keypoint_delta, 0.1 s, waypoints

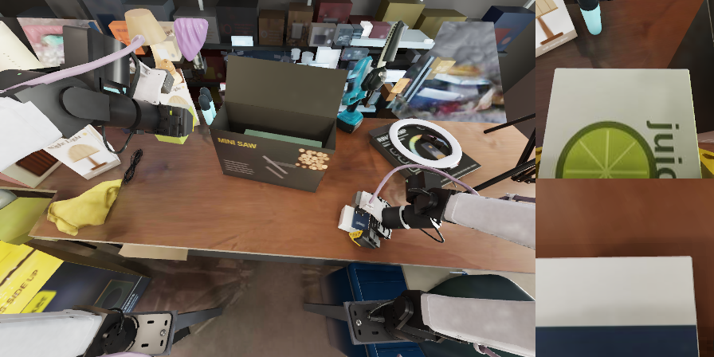R 280 541 204, -52 82 24, 40 -2 92, 93. L -228 313 371, 15 71 69, 98 -2 -19, 66. Camera 562, 2 84 55, 100 -2 0

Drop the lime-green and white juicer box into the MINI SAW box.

R496503500497497492499500501 L547452523500500496512497502
